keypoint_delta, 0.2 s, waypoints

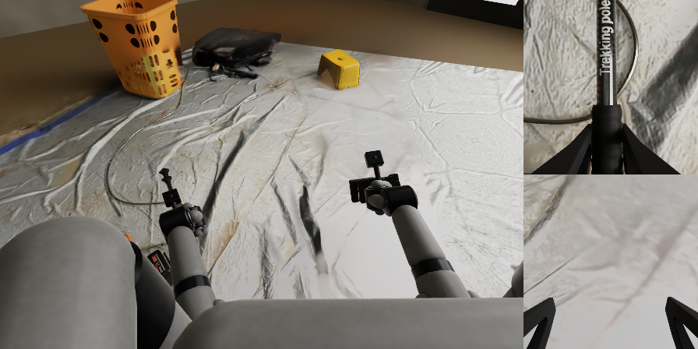R 335 606 539, 12 64 76, 98 -20 1, 89. L -239 687 431, -23 86 46, 89 0 45, 24. Base. Camera 738, 0 72 70, 100 0 0

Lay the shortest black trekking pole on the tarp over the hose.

R500500500500500500500500500 L497529489475504483518503504
